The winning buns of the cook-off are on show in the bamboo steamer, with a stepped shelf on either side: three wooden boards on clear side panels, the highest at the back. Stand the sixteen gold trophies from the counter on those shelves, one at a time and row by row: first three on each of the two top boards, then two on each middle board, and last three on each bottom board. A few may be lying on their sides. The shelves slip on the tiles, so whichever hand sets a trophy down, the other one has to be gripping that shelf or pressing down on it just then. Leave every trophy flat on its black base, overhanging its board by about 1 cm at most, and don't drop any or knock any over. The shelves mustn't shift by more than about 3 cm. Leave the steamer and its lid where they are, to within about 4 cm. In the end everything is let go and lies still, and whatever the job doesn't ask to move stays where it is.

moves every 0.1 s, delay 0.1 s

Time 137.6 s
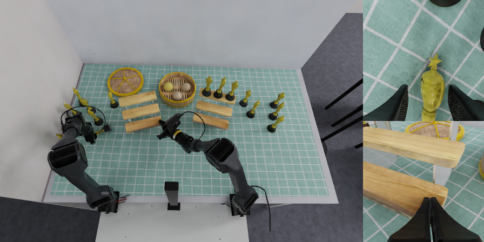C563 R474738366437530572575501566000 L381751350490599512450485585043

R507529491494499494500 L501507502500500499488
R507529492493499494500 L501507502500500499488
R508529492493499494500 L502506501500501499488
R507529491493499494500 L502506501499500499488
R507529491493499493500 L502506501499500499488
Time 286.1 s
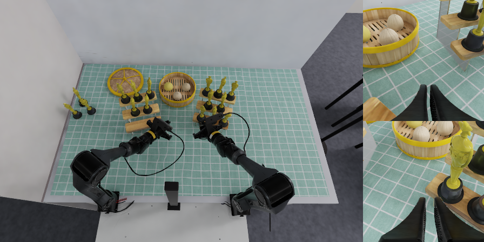C563 R524720355466554577592501540009 L482728360553543573581501441004

R477504501503494502500 L464496492499493500507
R471503502504493502500 L457496490498492501505
R478501501504494502500 L468497493498493500500
R478501501504494501495 L468498493498493501512
R475502501504494502495 L464497493497492501512
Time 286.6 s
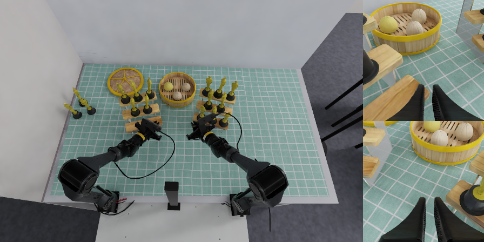C563 R515721355459550576589501546003 L470726359546545577585502448014

R471502502504493502500 L456497493496490502506
R478501501503495502500 L468498495497492501500
R478501500503495502500 L469497495497492501516
R475503500503494501500 L464495496496490501516
R471504500503493502500 L456494496495488501509
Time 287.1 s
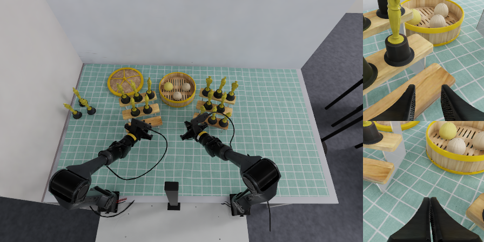C563 R505723357453547575585501553000 L455724358535549580591502459035

R479502500503495502500 L468497496496491501500
R478502498503495502500 L469496496496491500516
R475503497503495502500 L465494497496490501515
R471504497503494502500 L457492499495487501507
R480503498503495501500 L470493500497490500500
